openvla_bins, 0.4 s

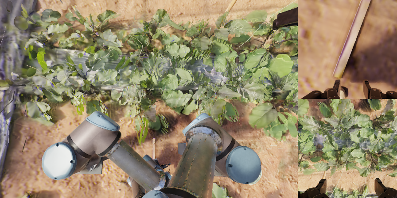R 369 -193 397, 2 -24 97, -100 1 3, 88. L 74 583 1317, 1 25 97, 94 -32 7, 43. Camera 1470, -1 -25 -97

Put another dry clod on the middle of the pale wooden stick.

128 128 128 128 128 128 255 126 138 126 128 126 124 127
